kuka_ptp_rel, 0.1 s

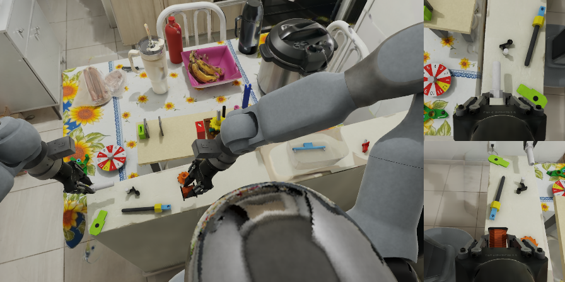R joints -115 -69 69 120 94 -14 -18, 327 44 228, -2 51 -86, 100 5 0, 32. L joints 123 17 -80 -103 -26 30 74, 411 321 219, 1 -21 -98, -100 -8 1, 24. Camera 4 48 1019, 51 -13 -85, -25 -97 0

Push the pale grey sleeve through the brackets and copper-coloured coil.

R: PTP_REL {A1 -0.32, A2 -1.13, A3 0.48, A4 -2.72, A5 0.05, A6 -0.34, A7 -0.75}
R: GRIP(0.0)
L: PTP_REL {A1 1.76, A2 3.09, A3 -0.87, A4 2.74, A5 -2.05, A6 -1.49, A7 -1.08}
L: GRIP(0.0)
